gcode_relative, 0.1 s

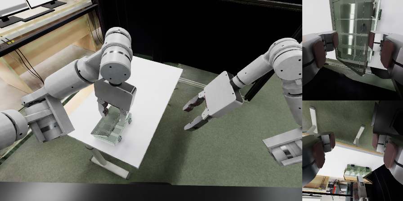R 460 -188 93, 4 42 -91, -100 9 -1, 101. L 454 190 96, 9 24 -97, -35 -90 -25, 81. Base. Head 0 50. Camera 60 -1 717, 64 0 -77, 2 -100 1

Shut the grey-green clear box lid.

T2 G91 G1 X-3.1 Y-3.0 Z-6.6 A0.0 B0.2 C0.1 S84.8
